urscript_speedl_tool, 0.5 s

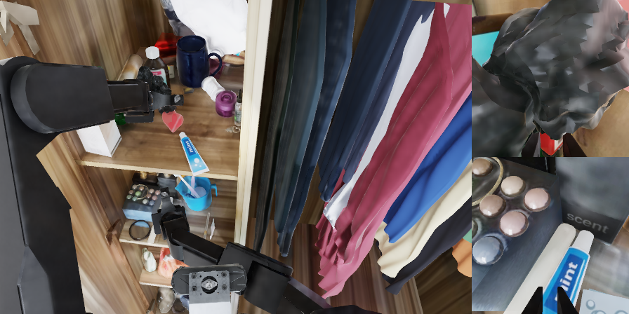R -205 944 589, -34 61 72, 92 9 37, 10. L -230 567 684, -16 68 72, 6 73 -68, 16. Camera 983, 2 75 66, 100 -3 0

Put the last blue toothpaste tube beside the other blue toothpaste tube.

speedl(in_tool([0.000, 0.000, 0.000, 0.00, 0.00, 0.00]), a=5) # right
rq_move(229) # right
speedl(in_tool([-0.003, 0.014, -0.042, 0.00, -0.48, -0.19]), a=5) # left
rq_move(255) # left
